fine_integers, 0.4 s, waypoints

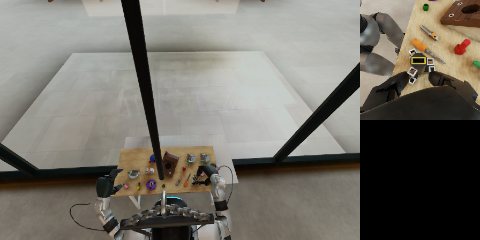R 286 -161 118, -13 68 -72, 98 19 0, 32, tips -27 58 126, -27 98 123, -58 39 53. L 267 257 226, 64 -55 -53, 55 -15 82, 82, tips 19 28 126, 21 121 127, 46 35 50. Camera -75 -17 1056, 66 -4 -75, -5 -100 1
28585,-16082,11818,-15779,-19090,-6295,3192,-2701,5799,12551,-2702,9765,12333,-5772,3881,5349,26654,25677,22584,18271,11345,3590,8234,1930,2841,12621,2097,12149,12654,4638,3498,5034

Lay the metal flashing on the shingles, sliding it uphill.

28044,-13827,9928,-15613,-19016,-6425,3870,-2692,5858,12542,-2693,9734,12327,-5772,3881,5349,26631,25670,22561,18264,11354,3577,8707,1915,2928,12637,2086,12109,12658,4638,3498,5034
